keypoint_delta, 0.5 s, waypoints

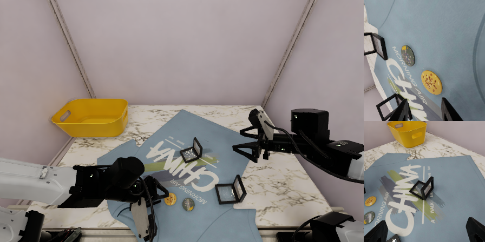R 208 371 344, -80 39 47, 53 7 85, 93. L -63 512 209, 69 71 16, -69 71 -15, 40. Camera 561, 1 64 77, 100 -1 0

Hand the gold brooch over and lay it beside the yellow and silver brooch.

R500500500498500496503500504 L444454504486511508505490522
